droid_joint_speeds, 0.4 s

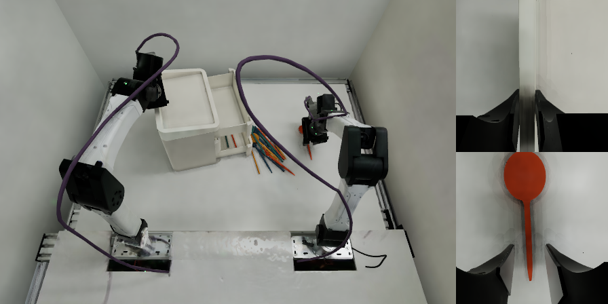R joints -3 110 70 -26 -3 -7, 405 -320 31, 40 2 -92, 8 -100 1, 34. L joints -14 94 96 -50 -20 -20, 415 254 262, 69 18 -70, 25 -97 0, 15. Camera -175 12 950, 50 0 -87, 1 -100 0

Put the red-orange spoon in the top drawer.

[0.00, 0.04, -0.05, 0.09, 0.00, 0.00, 0.62, 0.00, 0.00, 0.00, 0.00, 0.00, 0.00, 1.00]
